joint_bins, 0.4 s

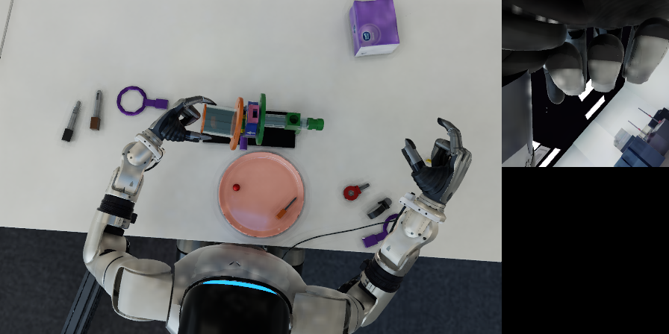R joints 7 -31 -31 -25 -5 15 6, 302 -278 268, 80 56 -20, -57 63 -53, 47, tips -16 -67 127, -16 -128 125, -1 -82 78, 13 -84 74, 29 -88 66. L joints -4 40 -12 1 -19 0 -24, 306 98 128, 3 -100 5, 100 3 0, 55, tips 17 56 136, 15 125 135, 20 80 83, 32 82 74, 44 86 63. Camera 132 -11 899, 12 2 -99, 13 -99 0

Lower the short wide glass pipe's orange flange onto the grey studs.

128 128 128 128 128 128 128 144 128 128 128 128 128 128 128 128 128 128 128 128 128 128 128 122 117 125 142 127 124 130 35 128 128 128 128 128 128 128 128 128 128 128 128 128 128 128
